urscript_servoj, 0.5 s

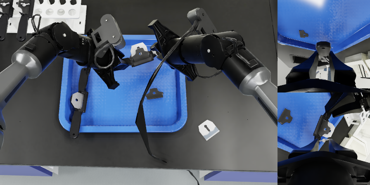R joints 29 101 -77 22 40 58, 368 -46 145, 38 47 -80, 53 59 60, 23. L joints -22 108 -74 -42 45 68, 363 46 100, 19 -63 -75, 92 39 -9, 23. Camera -3 0 846, 35 0 -94, 1 -100 0
servoj([0.5079, 1.7604, -1.3353, 0.3885, 0.6940, 1.0072]) # right
rq_move(187) # right
servoj([-0.3809, 1.8784, -1.2960, -0.7389, 0.7909, 1.1888]) # left
rq_move(185) # left

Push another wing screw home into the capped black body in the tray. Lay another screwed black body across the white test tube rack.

servoj([0.4481, 1.8516, -1.4985, 0.5704, 0.8483, 1.0729]) # right
rq_move(208) # right
servoj([-0.3799, 1.8421, -1.3178, -0.8101, 0.7742, 1.1970]) # left
rq_move(255) # left
